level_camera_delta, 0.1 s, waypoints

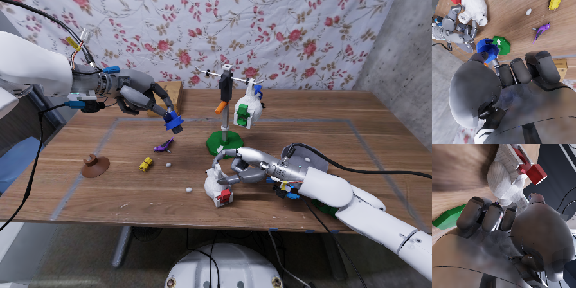R 2 440 302, -88 39 -27, 29 -1 -96, 40, tips -43 -135 237, -42 -186 237, -13 -138 139, 5 -143 129, 24 -148 124. L -122 298 386, 60 76 -23, -9 35 93, 10, tips -51 158 221, -51 176 222, -25 148 130, -6 152 122, 12 163 111. Camera 538, -1 73 69, 100 1 0

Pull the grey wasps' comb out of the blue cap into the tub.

R524486507500500500503m500500500 L614503464520500438490t500500500i500500500
